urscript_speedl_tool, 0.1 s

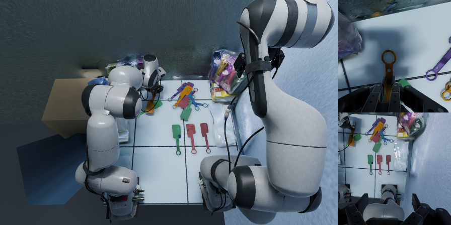R 293 569 463, 0 100 0, 100 0 7, 90. L -115 1134 767, -1 100 1, 99 1 -17, 15. Camera 1183, -1 88 48, 100 1 0

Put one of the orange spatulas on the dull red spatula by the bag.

speedl(in_tool([0.000, 0.000, 0.000, 0.00, 0.00, 0.00]), a=5) # right
rq_move(0) # right
speedl(in_tool([0.000, 0.000, 0.000, 0.00, 0.00, 0.00]), a=5) # left
rq_move(255) # left
